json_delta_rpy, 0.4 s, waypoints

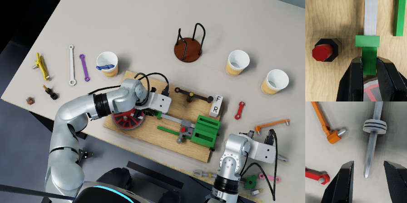R 345 -251 56, 40 -36 -84, -92 -16 -37, 30. L 309 66 53, 5 -37 -93, -99 -13 0, 15. Camera 61 -52 944, 30 14 -94, 43 -90 0

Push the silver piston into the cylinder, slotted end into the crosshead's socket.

{"right": {"position": {"x": 2.4, "y": 2.4, "z": -9.2}, "rotation": {"roll": -0.3, "pitch": 3.7, "yaw": -5.1}, "grip": 0.28}, "left": {"position": {"x": -0.9, "y": -2.0, "z": 0.0}, "rotation": {"roll": 0.1, "pitch": 0.0, "yaw": 0.0}, "grip": 0.00}}
